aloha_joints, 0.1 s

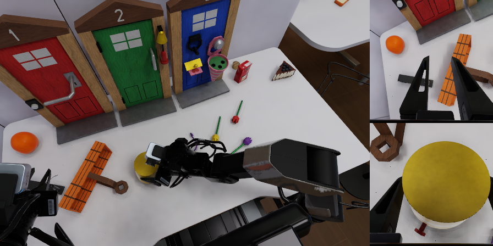R joints 56 122 -61 -29 2 4, 285 111 59, 45 71 -54, 83 -56 -4, 83. L joints -5 66 -63 27 -1 23, 270 309 266, 86 -9 -50, -28 -90 -32, 26. Camera 66 70 677, 46 -16 -88, -34 -94 0
[-0.086, 1.151, -1.107, 0.466, -0.010, 0.397, 0.28, 0.985, 2.134, -1.073, -0.504, 0.038, 0.064, 0.89]

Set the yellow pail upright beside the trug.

[-0.249, 1.145, -1.007, 0.327, -0.087, 0.293, 0.27, 0.942, 2.056, -1.193, -0.312, 0.125, 0.195, 0.45]
